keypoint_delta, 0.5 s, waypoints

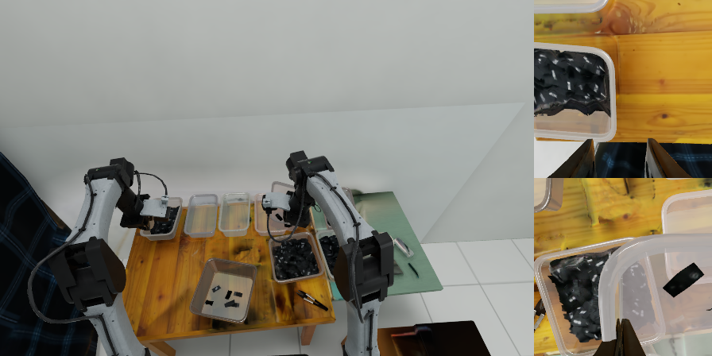R 41 701 456, -30 95 0, 7 3 100, 2. L -403 727 485, 6 99 11, 5 10 -99, 32. Camera 887, -2 74 68, 100 3 0

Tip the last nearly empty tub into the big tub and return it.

R456489450443472485446478475 L500500500501501501501500501
